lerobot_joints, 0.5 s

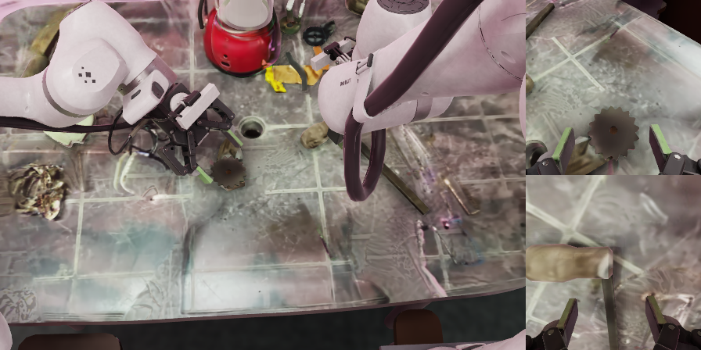R joints 19 15 -7 -142 1 156 -21, 462 -231 35, -1 -3 -100, 58 -81 2, 78. L joints -130 -70 114 -125 22 133 101, 396 20 48, -47 -63 -62, -80 61 -1, 85. Camera -7 -4 854, 42 -5 -90, -4 -100 4
{"right_j1.pos": 19.4, "right_j2.pos": 14.9, "right_j3.pos": -6.5, "right_j4.pos": -141.8, "right_j5.pos": 1.0, "right_j6.pos": 155.8, "right_j7.pos": -21.1, "right_grip.pos": 86, "left_j1.pos": -130.0, "left_j2.pos": -70.5, "left_j3.pos": 114.0, "left_j4.pos": -125.2, "left_j5.pos": 22.0, "left_j6.pos": 133.3, "left_j7.pos": 101.4, "left_grip.pos": 94}

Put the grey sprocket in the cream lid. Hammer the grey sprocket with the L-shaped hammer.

{"right_j1.pos": 17.7, "right_j2.pos": 17.4, "right_j3.pos": -4.6, "right_j4.pos": -142.3, "right_j5.pos": 3.8, "right_j6.pos": 159.7, "right_j7.pos": -24.3, "right_grip.pos": 86, "left_j1.pos": -132.3, "left_j2.pos": -70.1, "left_j3.pos": 116.0, "left_j4.pos": -125.7, "left_j5.pos": 23.3, "left_j6.pos": 136.1, "left_j7.pos": 99.6, "left_grip.pos": 94}
